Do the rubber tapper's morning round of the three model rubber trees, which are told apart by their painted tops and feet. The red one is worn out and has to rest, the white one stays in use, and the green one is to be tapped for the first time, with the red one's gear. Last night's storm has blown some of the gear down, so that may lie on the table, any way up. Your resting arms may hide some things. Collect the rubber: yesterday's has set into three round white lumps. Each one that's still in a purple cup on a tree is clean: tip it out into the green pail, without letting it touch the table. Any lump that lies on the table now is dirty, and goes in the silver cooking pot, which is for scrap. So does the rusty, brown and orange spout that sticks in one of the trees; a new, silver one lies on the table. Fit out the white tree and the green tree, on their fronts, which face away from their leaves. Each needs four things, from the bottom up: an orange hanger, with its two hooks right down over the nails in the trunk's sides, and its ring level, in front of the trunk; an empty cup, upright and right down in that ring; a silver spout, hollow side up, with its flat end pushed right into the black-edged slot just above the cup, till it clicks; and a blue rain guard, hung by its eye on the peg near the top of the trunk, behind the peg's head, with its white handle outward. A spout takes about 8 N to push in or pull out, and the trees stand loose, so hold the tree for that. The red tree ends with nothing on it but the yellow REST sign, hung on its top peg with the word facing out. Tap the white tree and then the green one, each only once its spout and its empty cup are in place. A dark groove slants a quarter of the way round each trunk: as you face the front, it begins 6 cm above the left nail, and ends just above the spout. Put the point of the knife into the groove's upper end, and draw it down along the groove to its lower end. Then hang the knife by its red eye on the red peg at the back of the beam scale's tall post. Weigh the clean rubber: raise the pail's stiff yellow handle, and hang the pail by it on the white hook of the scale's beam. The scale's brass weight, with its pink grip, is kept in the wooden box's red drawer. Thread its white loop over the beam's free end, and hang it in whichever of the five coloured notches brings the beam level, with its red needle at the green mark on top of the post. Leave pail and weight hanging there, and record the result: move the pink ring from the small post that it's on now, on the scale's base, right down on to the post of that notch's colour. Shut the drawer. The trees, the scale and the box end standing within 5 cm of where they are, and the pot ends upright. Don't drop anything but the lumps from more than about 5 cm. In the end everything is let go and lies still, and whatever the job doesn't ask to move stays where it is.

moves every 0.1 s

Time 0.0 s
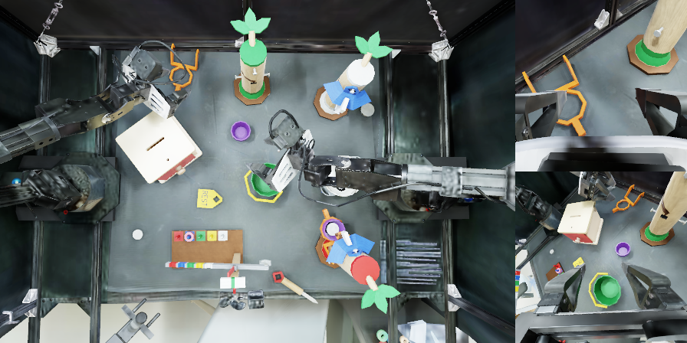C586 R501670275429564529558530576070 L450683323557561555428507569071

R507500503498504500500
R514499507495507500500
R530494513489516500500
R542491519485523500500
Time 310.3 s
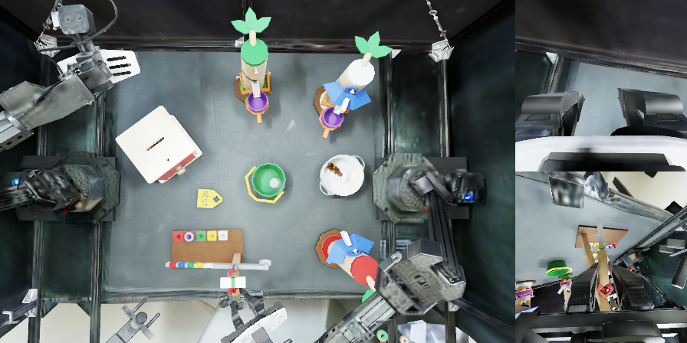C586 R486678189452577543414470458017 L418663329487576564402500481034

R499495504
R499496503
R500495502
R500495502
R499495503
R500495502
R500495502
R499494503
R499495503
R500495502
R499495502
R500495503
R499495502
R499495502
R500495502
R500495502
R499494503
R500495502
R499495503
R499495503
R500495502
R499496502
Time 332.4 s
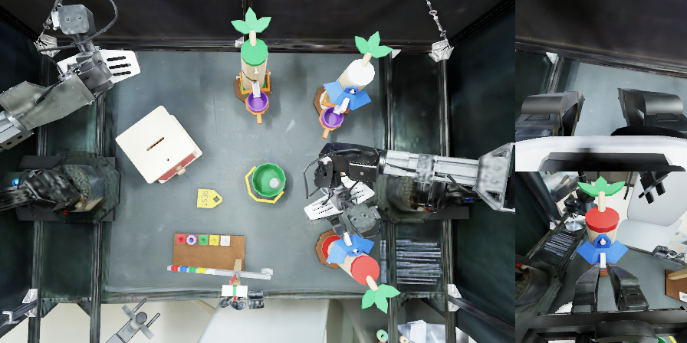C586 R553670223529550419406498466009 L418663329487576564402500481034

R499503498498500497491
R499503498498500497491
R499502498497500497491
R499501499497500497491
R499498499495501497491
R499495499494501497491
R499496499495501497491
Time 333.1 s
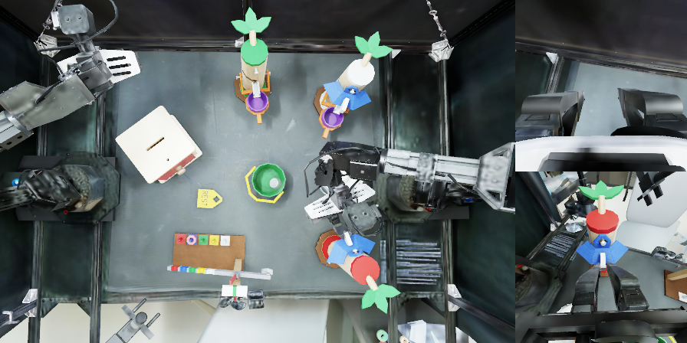C586 R553668223529549417406498466009 L418663329487576564402500481034

R498499498496501497491
R499501498496500497491
R498501498497500497491
R498501498497500497491
R498501498497500497491
R498502498497500497491
R498502499497501497491
R498501499497501497491
R498502498497501497491
R498502498497500497491
R498502498497500497491
R498501498497500497491
R498501499497500497491
R498501499497500497491
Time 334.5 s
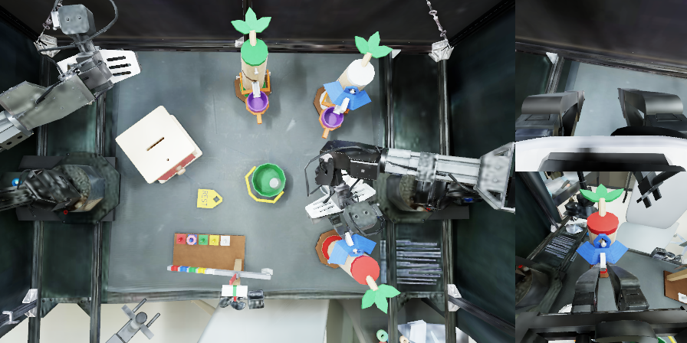C586 R553668223529548417406498466009 L418663329487576564402500481034

R498502498497500497491
R498502498497500497491
R497502499498501497491
R497502498497500497491
R498502498497500497491
R497502498497500497491
R498502498497500497491
R498502498497500497491
R498502498497501497491
R498502498497501497491
R496503503498502498491
R494503508498503498491
R492503514498505499491
R491504516497505499491
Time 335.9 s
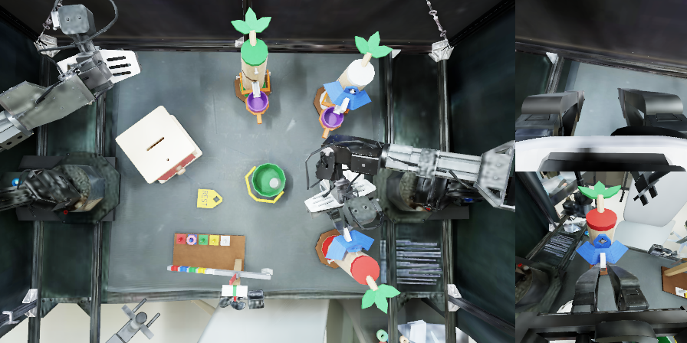C586 R552668227525548416405497470009 L418663329487576564402500481034

R489503520497503498491
R488503523497502497491
R486505519500508497491
R484508513503515496491
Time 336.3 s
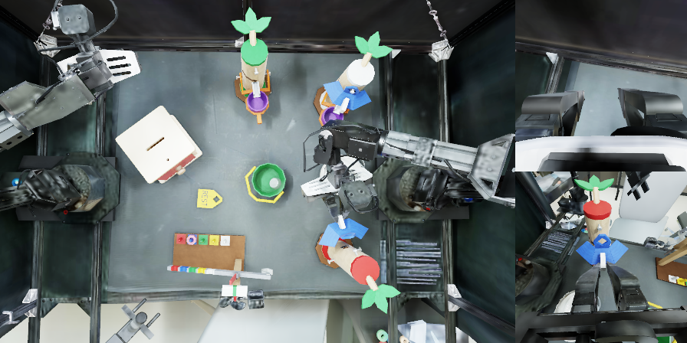C586 R548669234519550415403497477009 L418663329487576564402500481034

R474513514506527496491
R467516517508535497491
R461518523508541497491
R459520525507543498491
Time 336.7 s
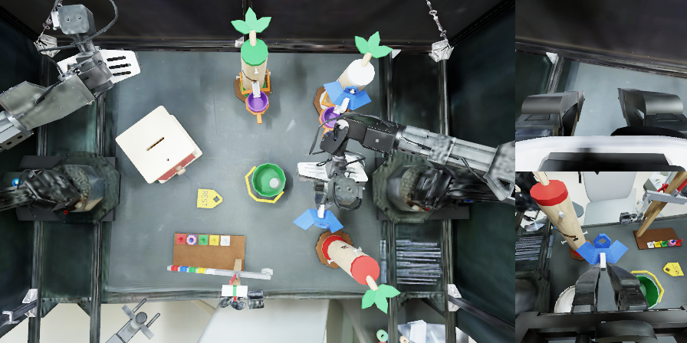C586 R537673242484561422402498518009 L418663329487576564402500481034

R457520527506545499491
R457520529505545499491
R459518530502545499491
R461518531501545500491
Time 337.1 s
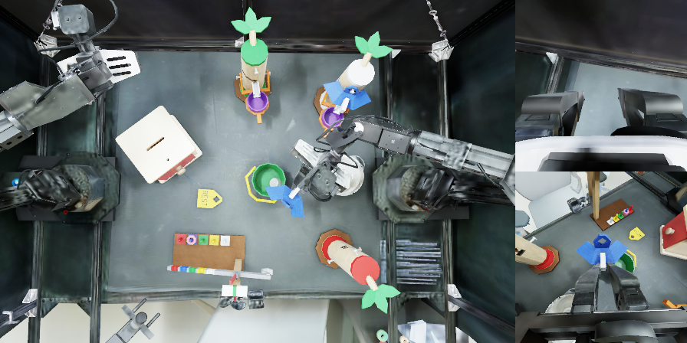C586 R522678253446566448426492567009 L418663329487576564402500481034

R464517533500545501491
R467516534499546501491
R471516538499546500491
R474516538498546500491
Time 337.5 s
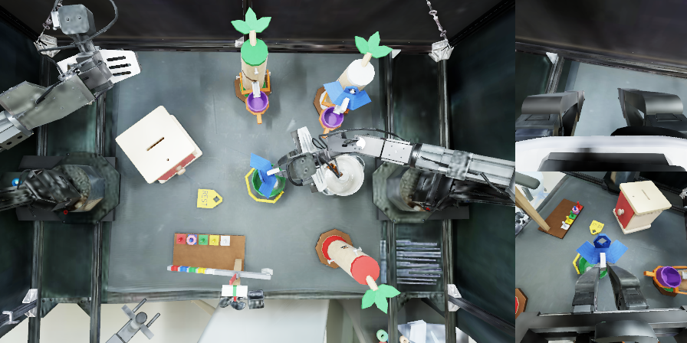C586 R511679267423563487473487596009 L418663329487576564402500481034

R476511539497546501491
R478507538497546502491
R482505538497546502491
R483500537499545503491
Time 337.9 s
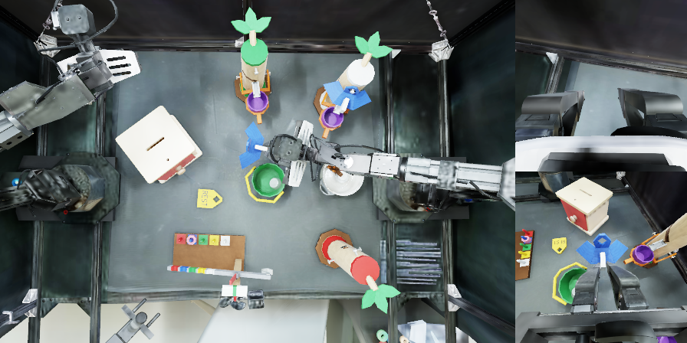C586 R505678281425560530531491595009 L418663329487576564402500481034

R486496536501544503491
R490495533500544502491
R494494530500545503491
R496493528501546503491
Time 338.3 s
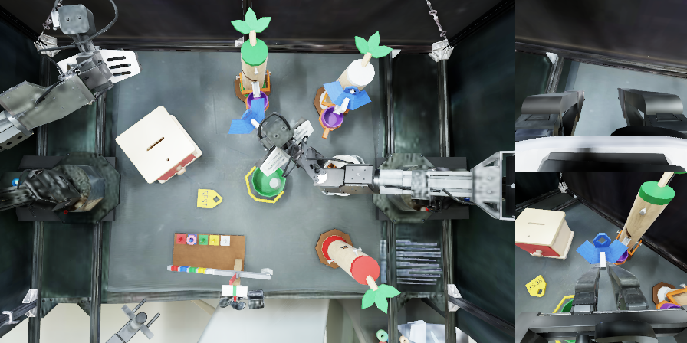C586 R503673293449555566576493564009 L418663329487576564402500481034

R498493524502543503491
R499494521502539503491
R501496518502532502491
R500497514502527502491
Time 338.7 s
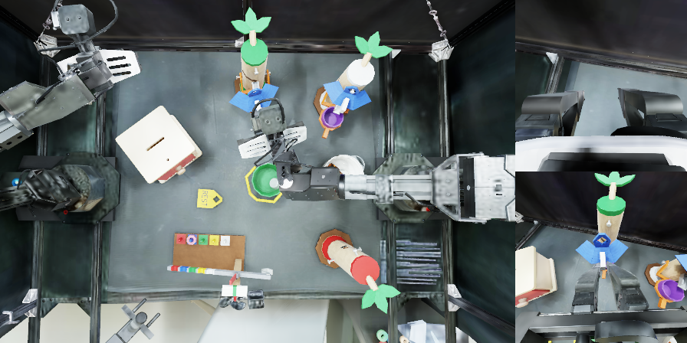C586 R504668301481551584597498523009 L418663329487576564402500481034

R498501515502517500491
R496504518502509499491
R496506520501504499491
R496506518
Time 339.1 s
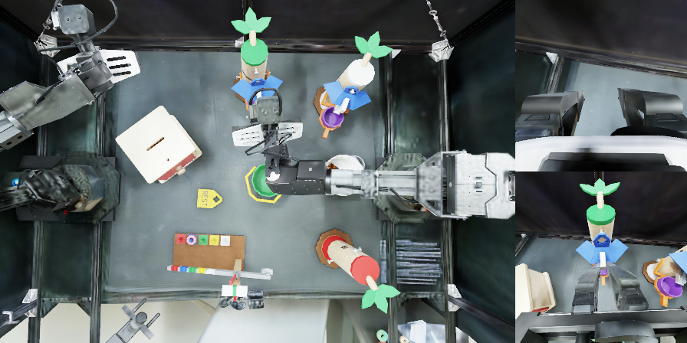C586 R504667306491550586599499511009 L418663329487576564402500481034

R495506511
R495506506
R495507502
R495507501
R496508502
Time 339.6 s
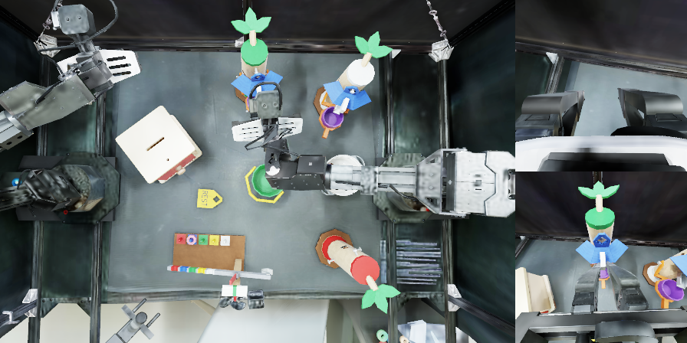C586 R504667308491550586599499511009 L418663329487576564402500481034

R495507502
R496505501
R497505501
R498505501
R498505501
R497505501
R497504501
R497504501
R498504501
R498504501
R497504501
R497505501
R498504501
R498504501
R498504501
R497505500
R497505501
R498504501
R498504501
R498504501
R498505502499500500491
R498504503498500501491
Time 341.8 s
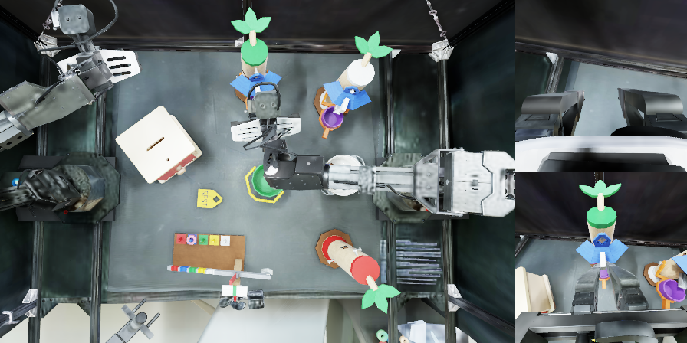C586 R503667308491551586599499511009 L418663329487576564402500481034

R499505503
R499503502
R499502501
R499502500
R499502500
R499502500
R499502500
R499502500
R499502500
R499502500
R499503500
hold
hold
hold
R500502500
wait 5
R499499500
R499499499501500500491
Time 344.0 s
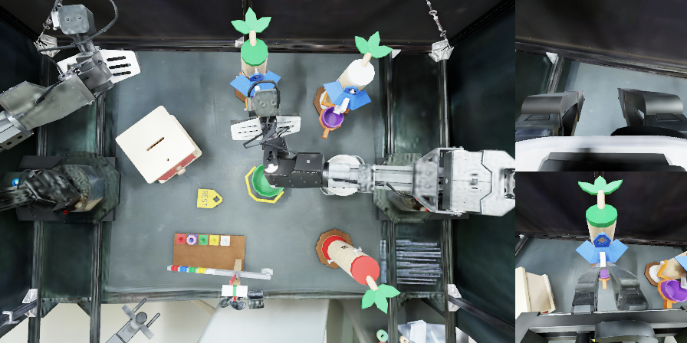C586 R503668308491551585599499511009 L418663329487576564402500481034

R499499499
R499498499
hold
R499499499
R498498498
R499498498
R499498499
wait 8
R500501499
R501501500
hold
R502501500
hold
R502501500
hold
R502502500
R502502500
hold
hold
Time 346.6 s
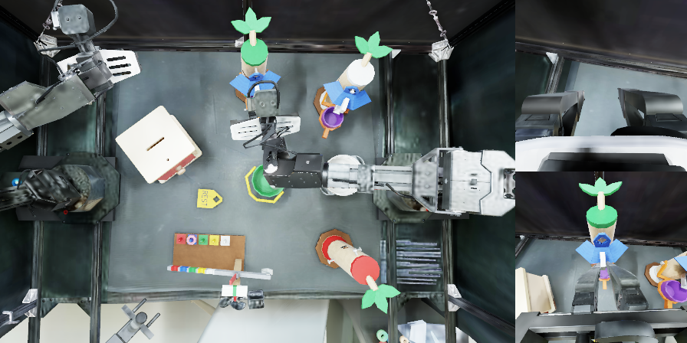C586 R503668308491551586599499511009 L418663329487576564402500481034

hold
R502500506
R501500511
R501499513
R500498514500499500492
R500499510
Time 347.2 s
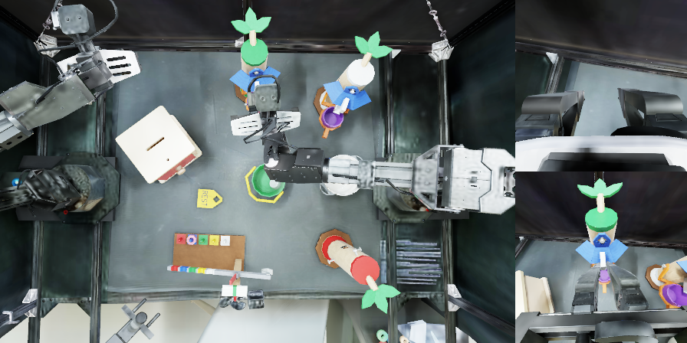C586 R503668311490551585599500512009 L418663329487576564402500481034

R500498506
R501498503
R501498502
R501499502
R502498503
R501498502
R501499502
R501498502
R501498502
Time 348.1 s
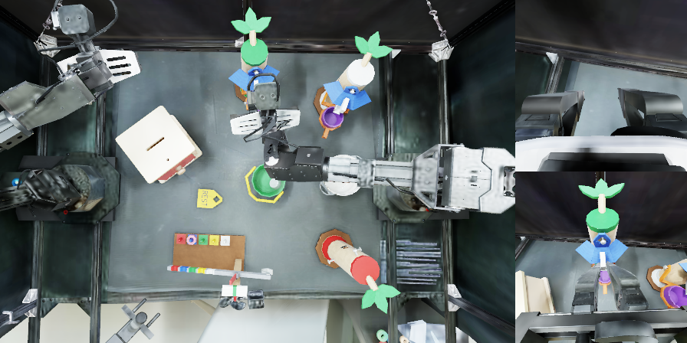C586 R502668312489551585599500513009 L418663329487576564402500481034

R502499503
R501499502
R501499502
R501498501
R501498501
hold
R500498502
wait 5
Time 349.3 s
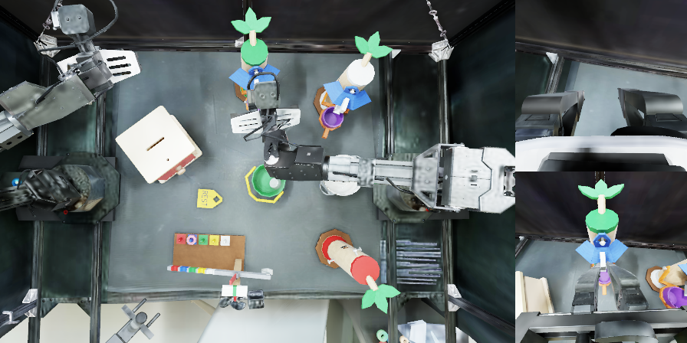C586 R503668312489551585599499513009 L418663329487576564402500481034

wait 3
R500502499498500500492
R500506499496500500492
R500504499
R499502500
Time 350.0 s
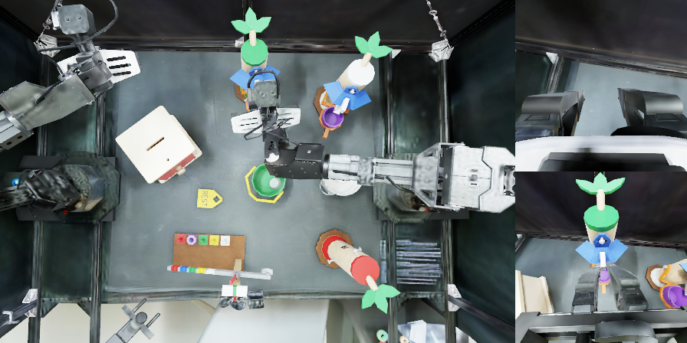C586 R503669312490553584599499513009 L418663329487576564402500481034

hold
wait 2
R498498499500500501517
R497496499500500501518
R498497500500500501514
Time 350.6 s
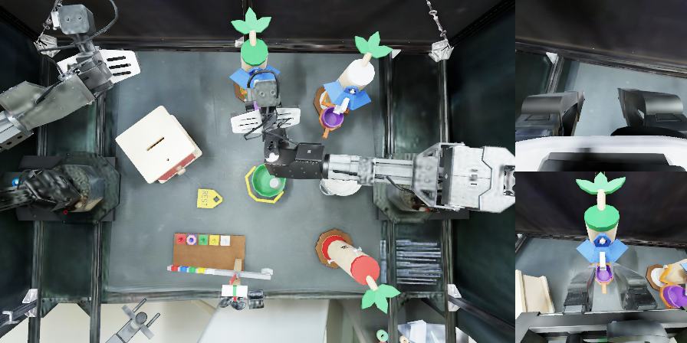C586 R503669312489554584599499513024 L418663329487576564402500481034

R498498499
R498496496
R499494495500499501500
R499486485
